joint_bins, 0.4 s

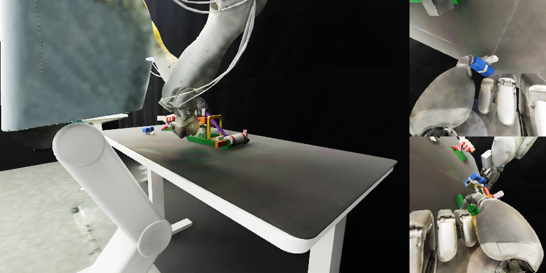R joints 95 -23 -51 110 70 -23 34, 365 29 78, 45 88 -16, -2 19 98, 0, tips -30 -93 193, -28 -95 193, -18 -75 101, 2 -78 93, 20 -85 82. L joints 101 -10 -68 64 2 -28 -21, 609 161 53, 22 -35 -91, 63 76 -14, 58, tips -53 68 199, -54 138 199, -21 77 100, 0 79 94, 18 86 83. Camera -139 -683 200, 63 75 -19, 77 -64 0

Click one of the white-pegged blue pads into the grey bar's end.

102 121 157 119 140 129 119 0 128 128 128 128 128 128 128 128 128 128 128 128 128 128 128 128 110 145 132 145 140 137 39 128 128 128 128 128 128 128 128 128 128 128 128 128 128 128
